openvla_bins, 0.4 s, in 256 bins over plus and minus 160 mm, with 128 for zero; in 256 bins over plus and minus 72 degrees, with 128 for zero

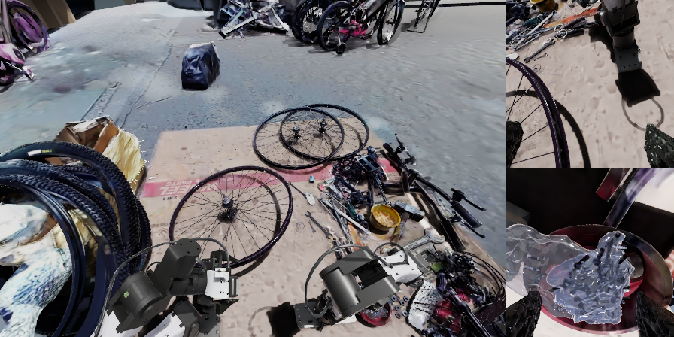R 410 450 715, -3 80 60, 85 -29 44, 73. L -51 304 569, 78 27 57, 0 90 -44, 93. Camera 894, -2 -69 -72

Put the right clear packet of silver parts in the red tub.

125 103 101 134 141 115 201 128 128 128 128 128 128 255
